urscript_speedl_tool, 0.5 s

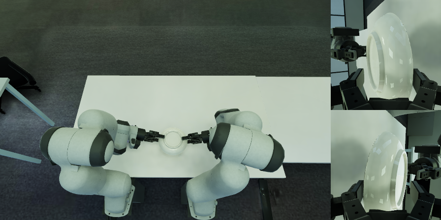R 117 1053 356, -94 34 -5, -34 -94 0, 65. L -34 1053 367, 94 35 -7, -35 94 0, 65. Camera 1172, 0 88 48, 100 0 0

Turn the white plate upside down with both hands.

speedl(in_tool([-0.003, -0.094, 0.048, 0.47, 0.07, 0.04]), a=5) # right
rq_move(59) # right
speedl(in_tool([-0.003, 0.095, 0.050, -0.46, 0.08, -0.05]), a=5) # left
rq_move(61) # left
